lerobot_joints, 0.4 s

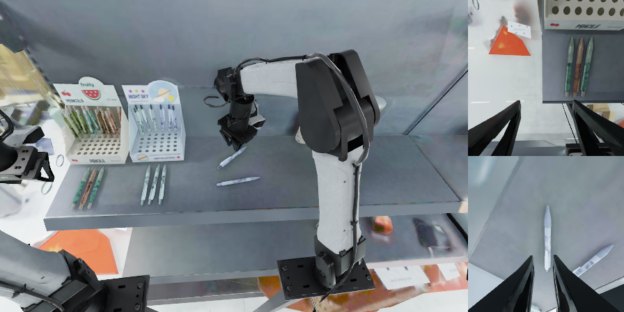R joints 24 119 91 -56 -1 74, 377 -81 50, 7 5 -100, -76 -64 -9, 28. L joints 36 91 67 -58 6 37, 256 415 104, 16 0 -99, -2 -100 0, 69. Camera -84 -1 565, 62 -11 -77, -11 -99 5
{"right_j1.pos": 23.8, "right_j2.pos": 119.3, "right_j3.pos": 90.6, "right_j4.pos": -56.5, "right_j5.pos": -1.0, "right_j6.pos": 74.0, "right_grip.pos": 28, "left_j1.pos": 35.7, "left_j2.pos": 90.9, "left_j3.pos": 66.5, "left_j4.pos": -58.1, "left_j5.pos": 5.7, "left_j6.pos": 36.7, "left_grip.pos": 70}

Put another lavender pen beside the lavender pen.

{"right_j1.pos": 23.8, "right_j2.pos": 123.0, "right_j3.pos": 91.0, "right_j4.pos": -55.6, "right_j5.pos": -0.8, "right_j6.pos": 74.0, "right_grip.pos": 29, "left_j1.pos": 35.7, "left_j2.pos": 90.9, "left_j3.pos": 66.5, "left_j4.pos": -58.1, "left_j5.pos": 5.7, "left_j6.pos": 36.7, "left_grip.pos": 72}
